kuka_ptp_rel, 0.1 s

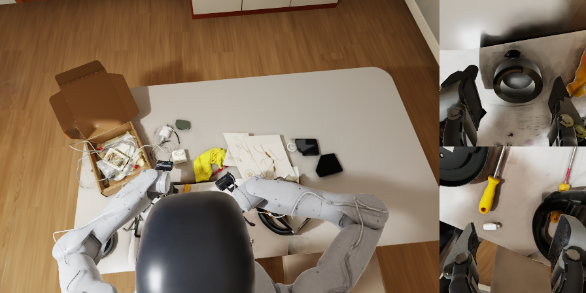R joints -12 -42 -1 -120 -17 40 79, 311 -133 145, 7 5 -100, 58 -82 0, 80. L joints 42 -58 -27 -84 33 33 -72, 412 177 20, 9 -2 -100, -17 -99 0, 70. Camera 74 -46 1225, 41 -1 -91, -6 -100 -2

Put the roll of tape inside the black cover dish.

R: GRIP(80.0)
L: PTP_REL {A1 0.03, A2 -0.07, A3 0.08, A4 0.19, A5 0.04, A6 0.11, A7 -0.01}
L: GRIP(29.6)
